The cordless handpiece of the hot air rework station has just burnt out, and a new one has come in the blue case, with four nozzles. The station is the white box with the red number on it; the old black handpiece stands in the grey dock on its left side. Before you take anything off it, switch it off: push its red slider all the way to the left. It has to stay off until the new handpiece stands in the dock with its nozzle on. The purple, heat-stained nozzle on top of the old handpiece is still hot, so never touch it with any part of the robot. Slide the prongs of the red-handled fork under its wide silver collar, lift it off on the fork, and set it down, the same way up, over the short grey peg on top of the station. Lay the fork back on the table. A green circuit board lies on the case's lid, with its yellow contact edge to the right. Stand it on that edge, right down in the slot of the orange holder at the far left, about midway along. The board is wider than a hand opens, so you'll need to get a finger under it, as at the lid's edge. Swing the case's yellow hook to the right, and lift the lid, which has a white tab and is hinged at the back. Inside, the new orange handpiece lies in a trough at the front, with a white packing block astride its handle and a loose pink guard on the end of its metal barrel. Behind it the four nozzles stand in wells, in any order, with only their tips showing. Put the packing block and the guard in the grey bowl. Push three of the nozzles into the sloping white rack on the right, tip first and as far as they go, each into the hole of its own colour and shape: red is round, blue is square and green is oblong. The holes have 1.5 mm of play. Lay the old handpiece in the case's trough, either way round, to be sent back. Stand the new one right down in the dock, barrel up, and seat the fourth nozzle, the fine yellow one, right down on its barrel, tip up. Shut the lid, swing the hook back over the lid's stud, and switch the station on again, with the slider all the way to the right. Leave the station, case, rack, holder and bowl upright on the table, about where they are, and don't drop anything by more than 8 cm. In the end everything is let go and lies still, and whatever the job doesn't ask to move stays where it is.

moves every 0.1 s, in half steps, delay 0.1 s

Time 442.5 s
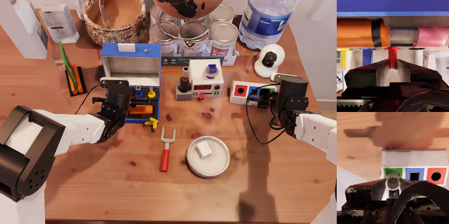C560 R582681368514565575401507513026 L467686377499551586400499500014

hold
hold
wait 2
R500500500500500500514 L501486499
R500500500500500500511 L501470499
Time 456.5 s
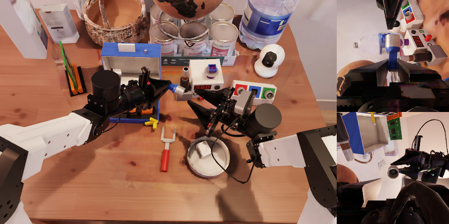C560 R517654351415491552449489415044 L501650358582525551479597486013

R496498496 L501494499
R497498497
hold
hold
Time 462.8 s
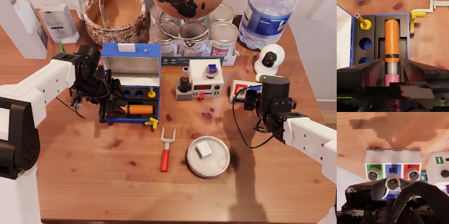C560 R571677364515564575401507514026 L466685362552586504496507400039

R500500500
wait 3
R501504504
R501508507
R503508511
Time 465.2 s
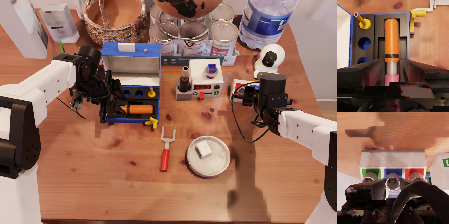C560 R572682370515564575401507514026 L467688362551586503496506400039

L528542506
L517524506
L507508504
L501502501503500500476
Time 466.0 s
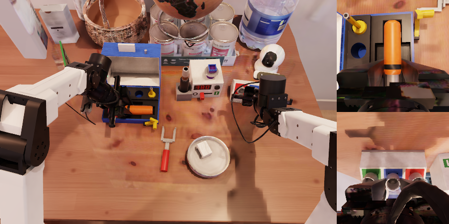C560 R572682370515564575401507514026 L471693363552585504496507400028

L500502500500500500489
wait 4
R500500500500500500514 L500476500
R500500500500500500511 L500452500
R500500500500500500506 L496418496507506504490
L492390494515514507490
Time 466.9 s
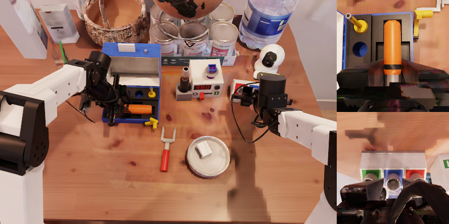C560 R572682370515564575401507514036 L470688363549587504495507400028

R496482482 L475408488533534523490
R494468464 L462438481547550538490
R481462457 L452464479557558548490
R473468457 L451470486563562548490
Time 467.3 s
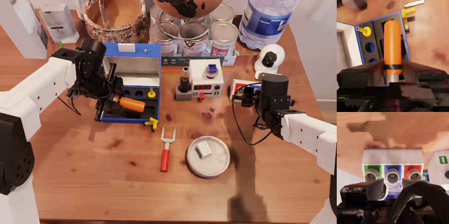C560 R571677367515563576401507513036 L465676359535593514472524407028

R440478475500500500500 L451468495565564548490
R412484492503498500500 L451466497568564548490
R385484504506498500500 L452462499570566550490
R372482511507498499500 L455460502570566550490
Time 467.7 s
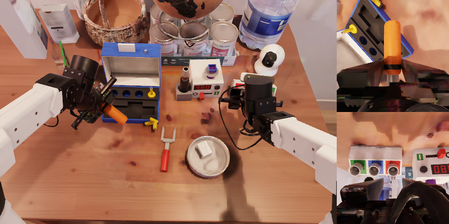C560 R557673363512562578401508510036 L455673353516591538430538439028

R370480511507500499500 L455456505570566550490
R370482511507500499500 L455454505571564551490
R379488516506500500500 L456452503572564550490
R386496520504502499500 L459448503572566550490
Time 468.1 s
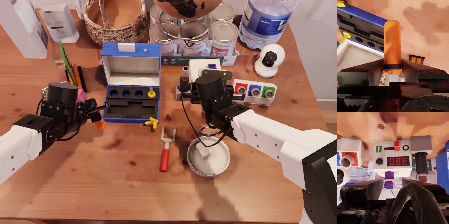C560 R530669367509557582400508506036 L445671348510575565404526486028

R425506522 L473448506560554540490
R456514520 L487450507549544531490
R490512512 L498458510532528516490
R499506501 L505466511520516506490
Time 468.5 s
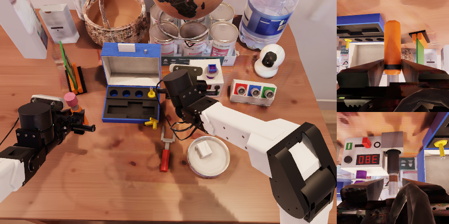C560 R515670371509556582400508506036 L438669346516558580402502518028

R503502497 L510470510514508500490
L508474509511506497490
L508474509511506497490
L508472509511506497490
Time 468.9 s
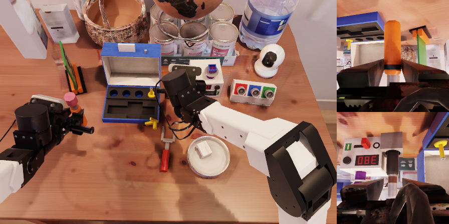C560 R515670371510556582401508506036 L438668346517555581402499522028

L507478507509504497490
L504488504
L501494504
L501496501
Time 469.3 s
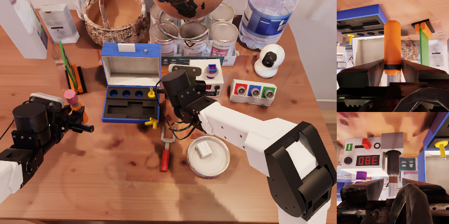C560 R515670371511556582401509507036 L439665347520552583403499524028

hold
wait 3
R501512518
R502524537
R505530545501498501500
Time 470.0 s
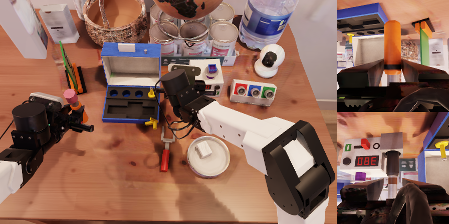C560 R515673374512556582401509508036 L439665347520552583403499524028

R503526547
R498510530
R497500511
R498498504500498500481
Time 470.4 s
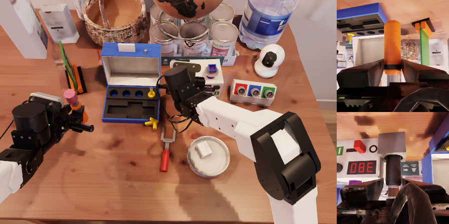C560 R516676379511556582401508508036 L439665347520552583403499524028

R498498504500498500481
R500498503500498500488
R499498501500498500489
R500498503501500501489
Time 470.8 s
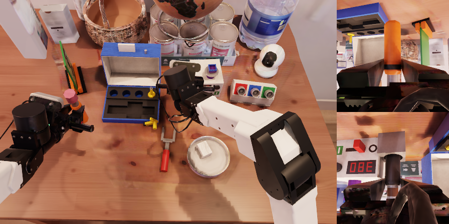C560 R516676379510556582401508507029 L439665347520552583403499524028

hold
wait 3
R500480500
R500462500
R500434500
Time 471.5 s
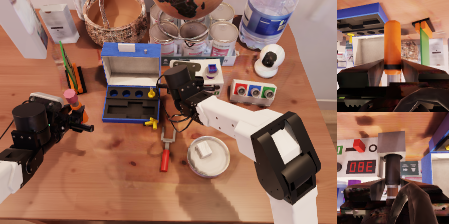C560 R516675379510556582401508507029 L439665347520552583403499524028

R500414500
R496424493494506508490
R490442484487512515490
R474478464471526536490
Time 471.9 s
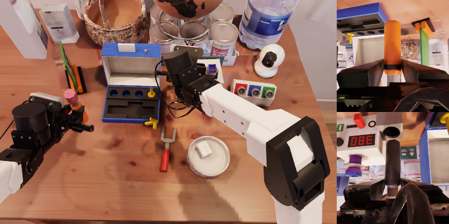C560 R515661380510557582401505509029 L439665347520552583403499524028

R462500451459538553490
R455520441450544564490
R458528438448548567490
R455526441448550567490
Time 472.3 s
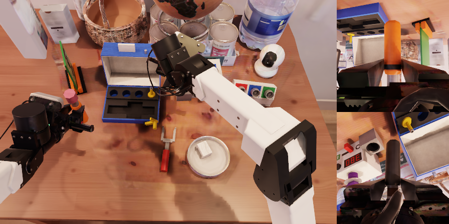C560 R506659373503576564408476532029 L439665347520552583403499524028

R452524444449552565490
R449528446448550564490
R447530448446550565490
R444532453448550567490
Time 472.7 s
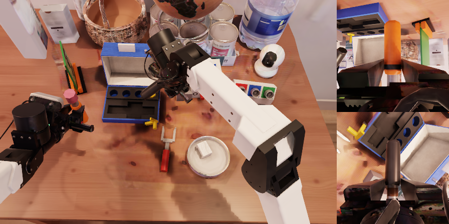C560 R495663364482590540439458567029 L439665347520552583403499524028

R443532460449550565490
R436540470449548562490
R430540476450546561490
R435556490455534543490
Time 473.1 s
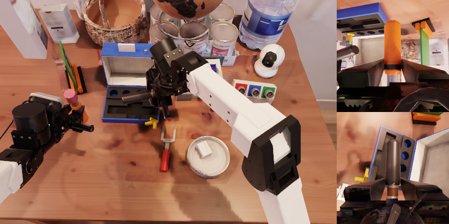C560 R484670357455587521479467592029 L439665347520552583403499524028

R441574501460520525490
R458564502472510508490
R472544497480504502490
R486518491487500501490
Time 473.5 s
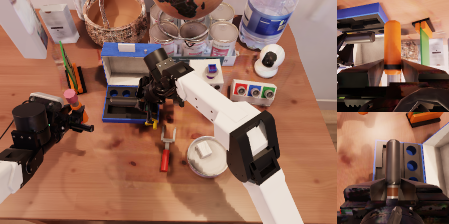C560 R473683359445583509495485599029 L439665347520552583403499524028

R496508490492500500490
R500502489493500498490
R500502492
R500504492
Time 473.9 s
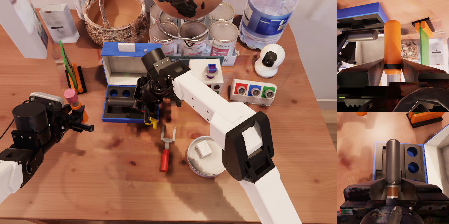C560 R472683359444583508495487599029 L439665347520552583403499524028

R500504489
R500502492
R499500496
hold
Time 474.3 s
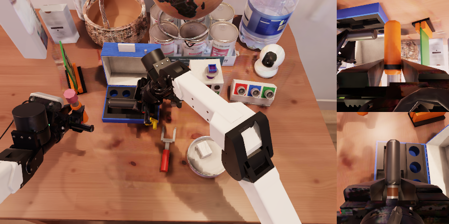C560 R473683358445583506495489599029 L439665347520552583403499524028

hold
hold
hold
R500518500
R501536499
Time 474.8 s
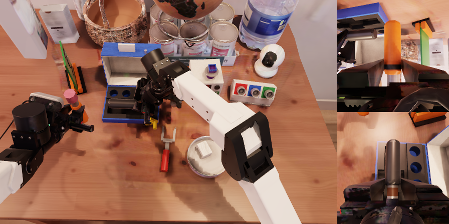C560 R472684358445583506495489599029 L439665347520552583403499524028

R500546500
R498540504
R498520504
R500508503
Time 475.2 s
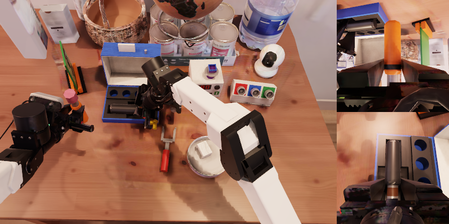C560 R472691357445583506495490599029 L439665347520552583403499524028

R500500503501500501514
R501502501501500501510
R503502503503500500505
R504502502
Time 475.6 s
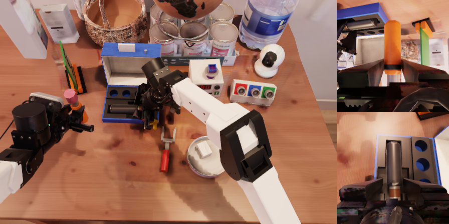C560 R472691357443582506495489599038 L439665347520552583403499524028

R506502503
R506502503
R504502502
R504502502
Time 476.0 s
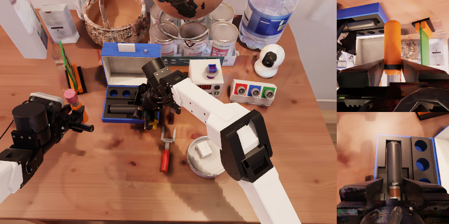C560 R472691357444582506495489599038 L439665347520552583403499524028

hold
hold
R509478497
R514454495
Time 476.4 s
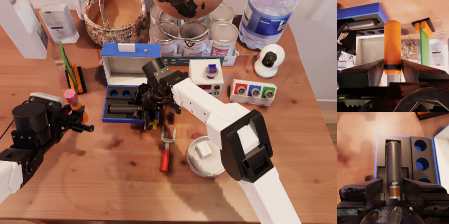C560 R473691357445583507495489599038 L439665347520552583403499524028

R527428488503492497500
R536418482509484495500
R564428472525462479504 L520498509
R586444465538442467500 L542496518
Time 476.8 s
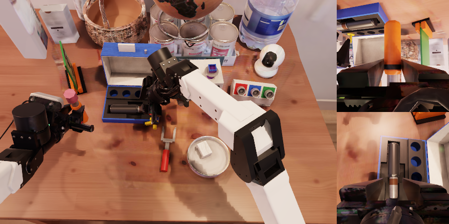C560 R479679356448585508489484598038 L440665347520552583403499524028

R604458461545426457505 L580494534
R608460463548420454500 L605494546
R614460472551418454500 L619492552500494500490
R615460479552418456500 L616492552500492500490
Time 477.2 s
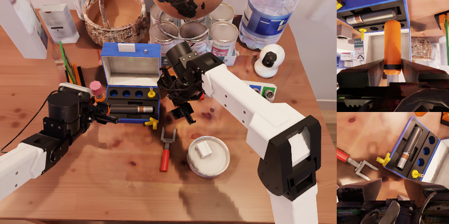C560 R504669348470594515438468571043 L461664355522552583404499526028

R619466489552418456500 L615494551500492500490
R619468500552418456500 L615498551499492501490
R624472511552418456500 L616500549499492501490
R627472517555418456500 L615500551497492503490
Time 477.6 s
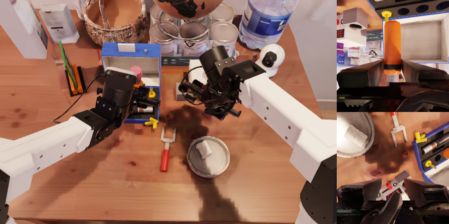C560 R530665347485594532405477523043 L487661366521550584403500525028

R620474521553420457500 L611504549497494503490
R611472524550422460500 L608508546497494503490
R577476520539440471500 L587528542496494504490
R543478517529456481500 L568548537497494506490
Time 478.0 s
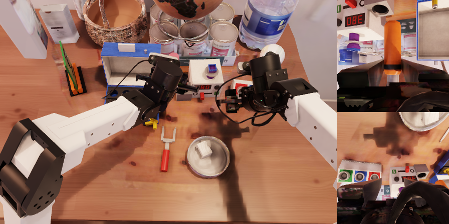C560 R555662350490585551402502478043 L510661375522550584403501524028

R507484510517472492500 L533558529497494506490
R494486508510486499500 L512554519497494506490
R489488505507492504500 L500530511
R489488505506496506500 L496512507
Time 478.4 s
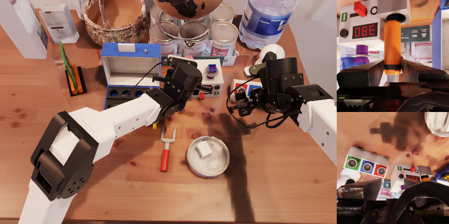C560 R557661351489583554405508469043 L516669379520552583403500523028

R489488505504496504500 L493504504
R489488505504496504500 L494506503
R491488505504496504500 L494506503
R493492504 L494506503
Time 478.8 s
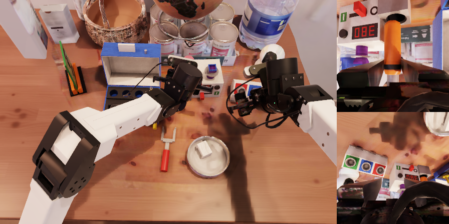C560 R556661351487582555406507467043 L516669379519552583403500523028

R497494503 L496506501
L497506500
L497504500
hold
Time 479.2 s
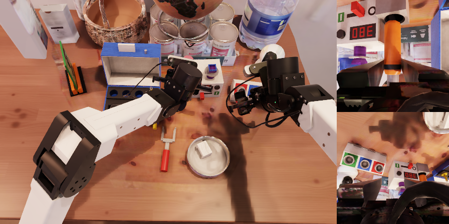C560 R556660352486582556406507467043 L515670380518552584402499522028

hold
L500508500
L500514500
L500516500
L500514500
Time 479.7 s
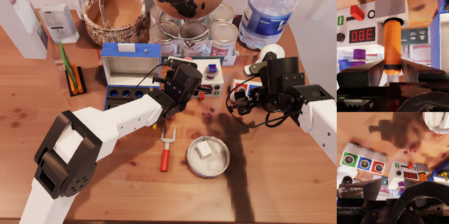C560 R556660352486582556406507467043 L515672380517552583402498522028

L501512501
L501514501
L500516500
L501518499
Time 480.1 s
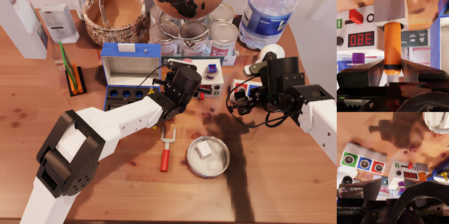C560 R556660352486582556406507467043 L515673380517551584402498521028

L503520497
L503520497
L503516497
L503516497
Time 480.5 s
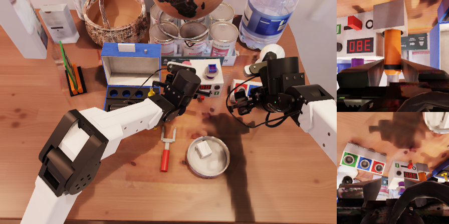C560 R556660352486582556406507467043 L515676380517551584402498521028

L504518499
L504518499
L503516497
L503514497
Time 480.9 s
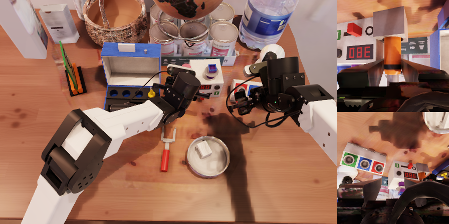C560 R556660352486582556406507467043 L515679380517552584402498521028

L503512497
L504508499
L503504497
L503504497
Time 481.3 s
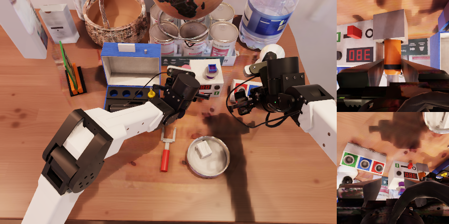C560 R556660352486582556406507467043 L515680380517551584402499521028

L503504497
L503504497
L503504497
L503504497
L501504499
L501504499
L501504499
hold
hold
L500500500
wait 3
L500500500500500500514
L500500500500500500507
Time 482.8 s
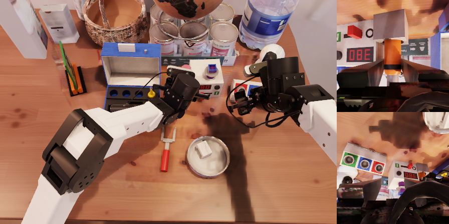C560 R556660352486582556406507467043 L515680380518551584402499521031

hold
hold
hold
hold
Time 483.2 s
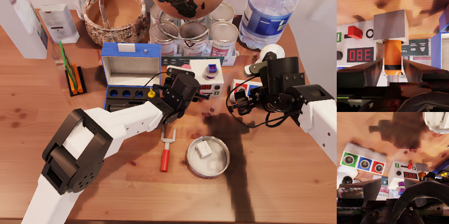C560 R556660352486582556406507467043 L515680380518552584402499522035

hold
L493488481
L487478463
R483498511 L473466454503496500500
R466496519 L460460455504492499500
R431494538 L430478470503488497495
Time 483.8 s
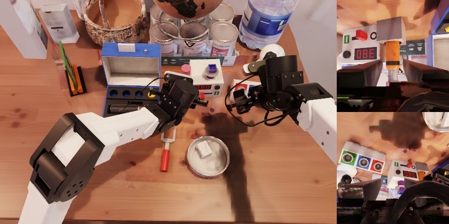C560 R554659353486581556406507466043 L512678372518553583403498522035

R408492552 L406496482503484497495
R394492560 L379508492503480497491
R395492558497506500500 L362508494504476499493
R403494554497506500500 L366504495504476499500
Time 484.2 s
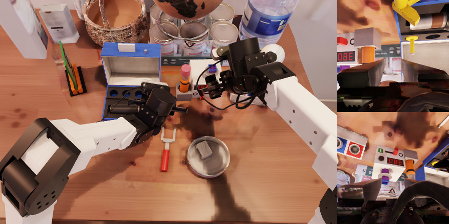C560 R535656364485581557407507464043 L493679367510554584401498514026

R410496550497506500500 L373502494506478497500
R440502535496504498500 L408500496504484496500
R461506520496504498500 L441496499503490497500
R487508510 L476492501
